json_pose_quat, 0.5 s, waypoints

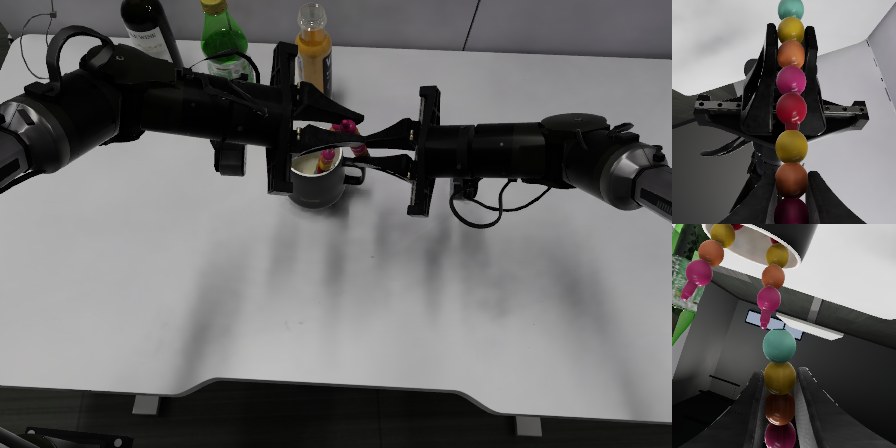R 361 -11 183, 18 91 -37, -95 5 -32, 15. L 334 11 263, 17 -90 -39, 94 4 33, 15. Camera 18 0 703, 43 3 -90, 7 -100 0
{"right": {"position": [0.361, -0.011, 0.183], "rotation": [0.488, -0.631, 0.537, 0.274], "gripper": 0.015}, "left": {"position": [0.334, 0.011, 0.263], "rotation": [0.482, 0.638, 0.536, -0.270], "gripper": 0.015}}

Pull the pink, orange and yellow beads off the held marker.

{"right": {"position": [0.361, -0.011, 0.182], "rotation": [0.487, -0.632, 0.537, 0.274], "gripper": 0.000}, "left": {"position": [0.335, 0.010, 0.258], "rotation": [0.479, 0.638, 0.539, -0.271], "gripper": 0.028}}
